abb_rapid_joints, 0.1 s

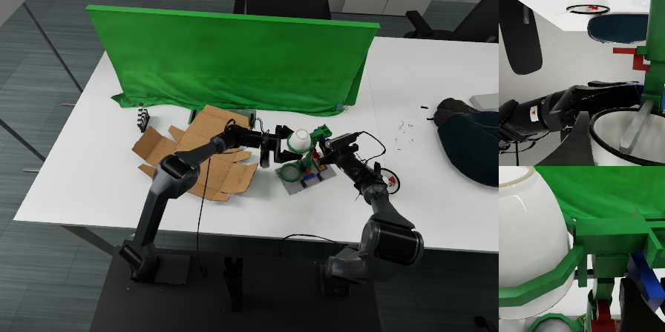R joints -12 83 -41 -75 -35 52, 397 -258 196, 83 39 -38, 45 -89 6, 22. L joints -33 132 -103 -97 59 -65, 379 -166 194, -2 -99 -11, 100 -2 0, 76. Camera -167 -20 934, 52 2 -85, 7 -100 2
T_ROB_R: MoveAbsJ [-12.0,83.3,-41.1,-75.4,-35.2,51.8], vmax, fine, tool0;
T_ROB_R: g_MoveTo 22.1;
T_ROB_L: MoveAbsJ [-32.8,132.4,-102.9,-96.7,58.8,-64.8], vmax, fine, tool0;
T_ROB_L: g_MoveTo 76.4;

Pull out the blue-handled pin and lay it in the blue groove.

T_ROB_R: MoveAbsJ [-11.9,82.6,-40.3,-75.5,-35.6,51.8], vmax, fine, tool0;
T_ROB_R: g_MoveTo 21.1;
T_ROB_L: MoveAbsJ [-32.9,132.1,-103.3,-96.9,58.7,-65.0], vmax, fine, tool0;
T_ROB_L: g_MoveTo 35.7;
